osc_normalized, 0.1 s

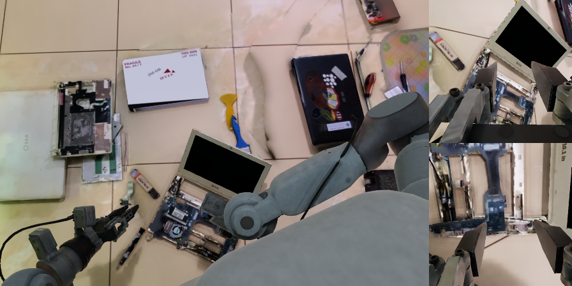R 170 -20 115, 7 7 -100, 67 -74 0, 51. L 285 196 254, 37 -67 -64, -35 -74 58, 36. Camera 115 44 1202, 24 -11 -96, -39 -92 0

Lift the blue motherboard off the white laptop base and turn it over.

[-0.008, 0.003, -0.023, -0.004, 0.003, 0.002, 0.01, -0.007, 0.009, -0.006, 0.000, 0.007, -0.004, 0.32]
